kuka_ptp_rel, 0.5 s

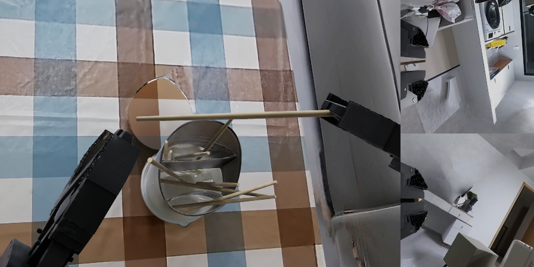R joints -17 -45 45 -86 -91 14 50, 418 -57 353, 35 92 17, 52 -4 -85, 5. L joints 10 48 -40 -99 114 -14 -50, 389 156 340, 80 -53 28, -33 0 95, 19. Camera 297 206 709, 25 -31 -92, -8 -95 30

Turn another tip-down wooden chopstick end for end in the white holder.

R: PTP_REL {A1 -0.27, A2 1.51, A3 0.22, A4 2.08, A5 -0.39, A6 0.31, A7 2.12}
R: GRIP(0.0)
L: PTP_REL {A1 -0.03, A2 -0.06, A3 -0.07, A4 0.05, A5 0.00, A6 0.02, A7 0.05}
L: GRIP(18.9)
